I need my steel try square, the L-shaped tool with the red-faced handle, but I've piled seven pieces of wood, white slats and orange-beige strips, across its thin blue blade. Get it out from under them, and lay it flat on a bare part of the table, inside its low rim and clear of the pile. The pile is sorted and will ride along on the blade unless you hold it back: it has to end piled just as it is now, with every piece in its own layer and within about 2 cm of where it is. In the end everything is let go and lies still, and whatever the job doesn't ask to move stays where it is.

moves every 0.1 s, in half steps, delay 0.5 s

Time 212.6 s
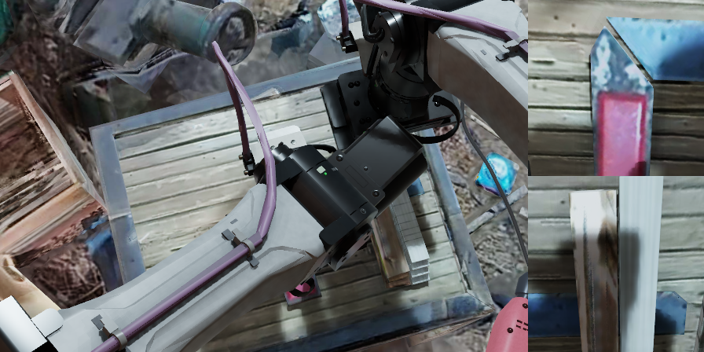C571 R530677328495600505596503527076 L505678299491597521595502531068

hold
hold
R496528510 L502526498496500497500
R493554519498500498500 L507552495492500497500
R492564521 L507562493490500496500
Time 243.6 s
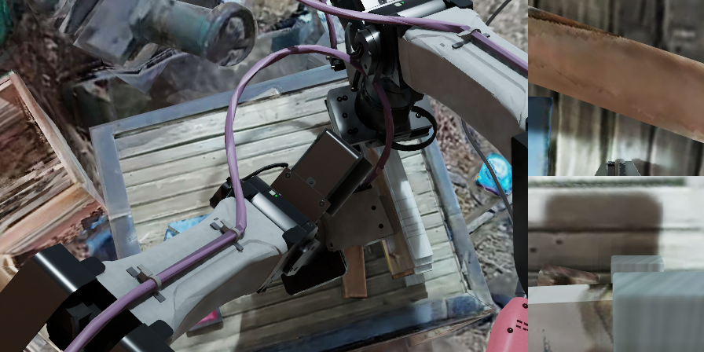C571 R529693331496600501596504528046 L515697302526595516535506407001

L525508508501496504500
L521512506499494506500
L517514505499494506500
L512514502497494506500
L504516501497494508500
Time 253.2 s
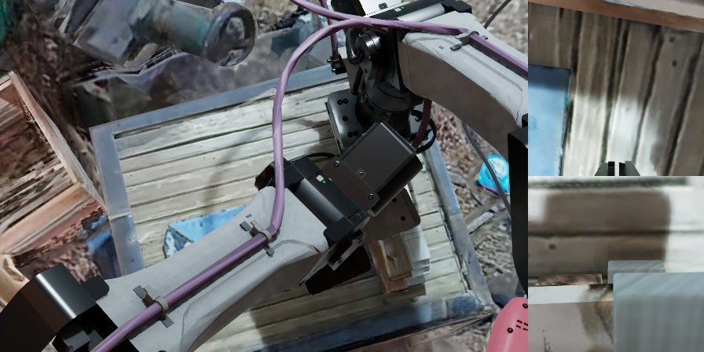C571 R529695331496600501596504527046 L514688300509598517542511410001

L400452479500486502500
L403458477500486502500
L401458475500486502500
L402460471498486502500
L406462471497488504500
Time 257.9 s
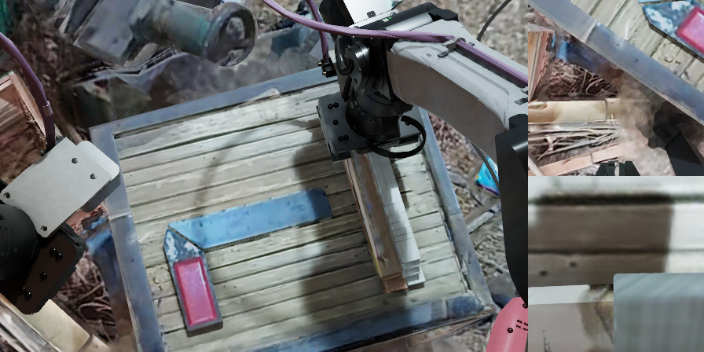C571 R527697331495600503596503528046 L453655291515596523578503437001

R503500494
R503500496
hold
hold
hold
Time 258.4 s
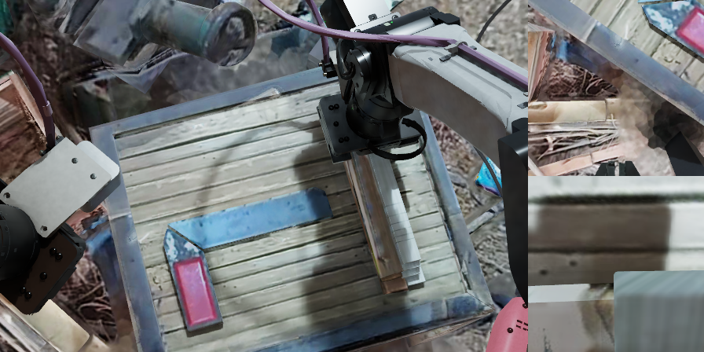C571 R527697331495600505596503528046 L453655291515596523578503437001

R502500498496500499500
R503500496494500499500
R503500496492500499500
R502498498492498499500
R500498500494496499500
R497500506
R497502508500496500500
R497502508502496500500
R497504506
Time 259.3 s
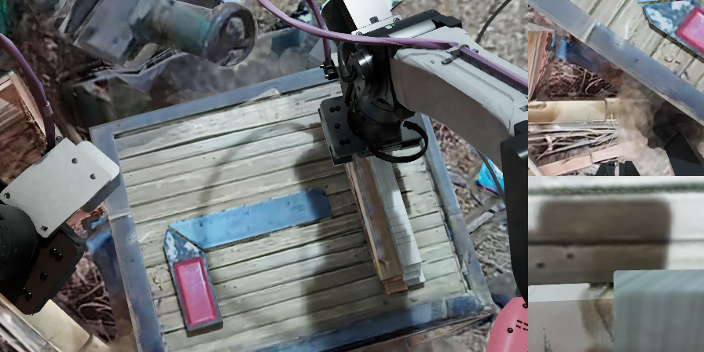C571 R527697330495600504596503527046 L453655291515596523578503437001

R497502504504496503500
R497502506
R497500504
hold
hold
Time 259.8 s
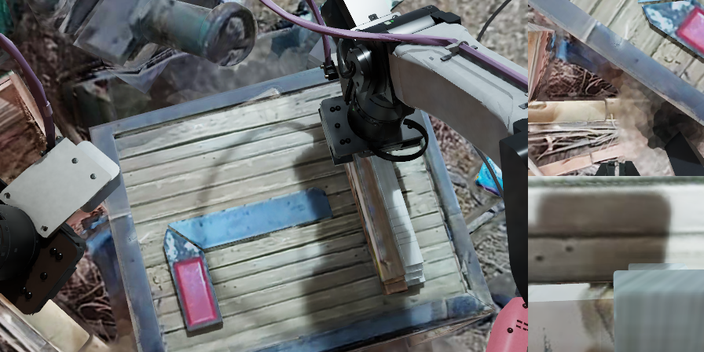C571 R527696330496600503596503527046 L453655291515596523578503437001

hold
R503502494
R503500496
R503498496
R501498496
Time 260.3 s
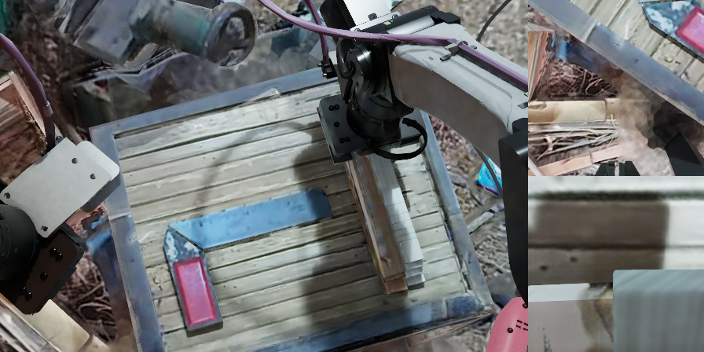C571 R527696331495600504596503529046 L453655291515596523578503437001

R501498496
R501498496
R503498496
R503498496
R501498496
R501498496
hold
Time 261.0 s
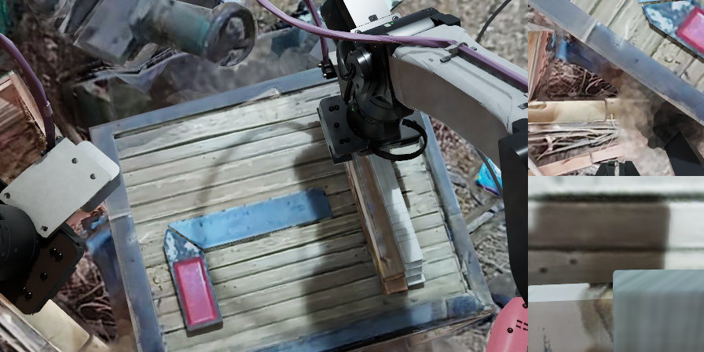C571 R527697331495600505596503529046 L453655291515596523578503437001

hold
hold
hold
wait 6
R499500504502500500518
R499500504502500500518
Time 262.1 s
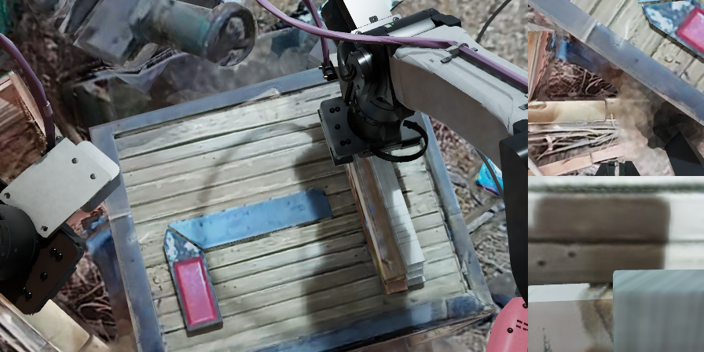C571 R527697331495600504596503529046 L453655291515596523578503437001

R499500504502500500512
R497500506
R497498506
R499500506
R499498506
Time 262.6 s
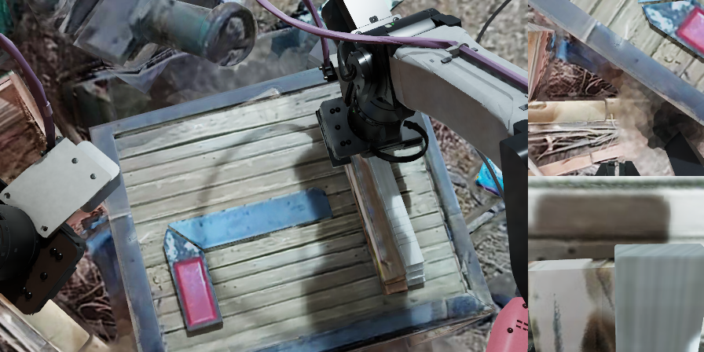C571 R527697330496600504596503529057 L453655291515596523578503437001

R499498506
R497484506
R499468504
R499440504
R499416506
R510396502506502501500
R526392492510502502500
R551400476510502502500
R570408474512500502500
R583426466510500502500
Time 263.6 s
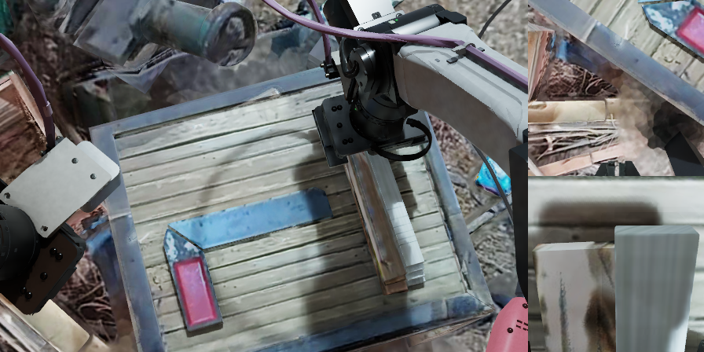C571 R527692330495600504596503529063 L453655291515596523578503437001

R586440460508498501500
R586448460508496501500
R584450462508494501500
R560466470506492501500
R534482478502490502500
